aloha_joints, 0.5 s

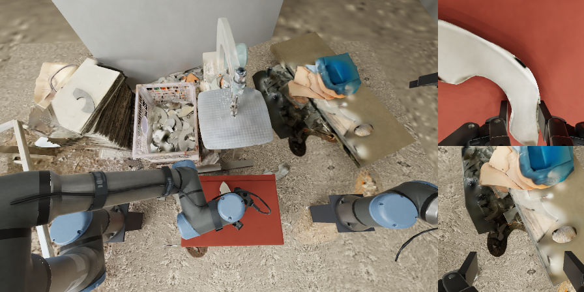R joints -73 -54 -112 -76 82 15, 374 -614 699, 47 -1 -88, -1 -100 0, 88. L joints -163 -107 -117 -46 86 -27, 5 23 324, -7 -2 -100, -72 -69 6, 32. Camera -2 76 1144, 38 -3 -93, -4 -100 2
[-2.840, -1.861, -2.043, -0.804, 1.503, -0.470, 0.37, -1.281, -0.946, -1.962, -1.331, 1.435, 0.259, 1.00]

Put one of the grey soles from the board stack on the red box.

[-2.841, -1.866, -2.045, -0.803, 1.502, -0.470, 0.07, -1.281, -0.946, -1.962, -1.331, 1.435, 0.259, 1.00]
